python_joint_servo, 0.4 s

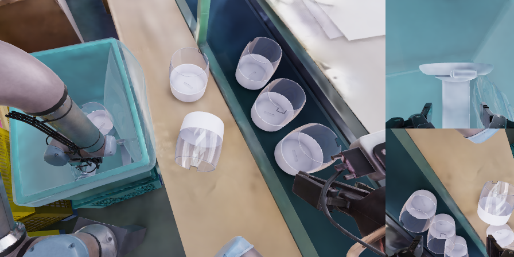R joints 60 -146 115 -84 -77 -28, 256 -193 415, 48 -1 -88, -2 100 -2, 88. L joints 106 -39 130 -160 -87 -4, 272 500 -240, -35 -5 -94, -34 94 8, 69. Camera 150 31 740, 41 3 -91, 22 -97 6
right.servo_j([1.044, -2.550, 2.011, -1.463, -1.341, -0.492])
right.gripper.move(0.088)
left.servo_j([1.853, -0.680, 2.267, -2.793, -1.514, -0.075])
left.gripper.move(0.069)

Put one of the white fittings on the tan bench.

left.servo_j([1.855, -0.649, 2.270, -2.828, -1.515, -0.077])
left.gripper.move(0.070)
